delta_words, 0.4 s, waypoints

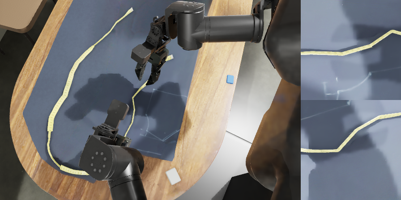R -23 906 420, -27 91 -33, -78 -1 62, 28. L -105 904 201, 13 94 31, 91 1 -42, 29. Camera 951, 0 94 35, 100 0 0

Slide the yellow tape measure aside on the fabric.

R right 1 down 24 away 1 tipaway 0 close 18 L right 8 down 25 away 5 ccw 1 tipright 1 close 19
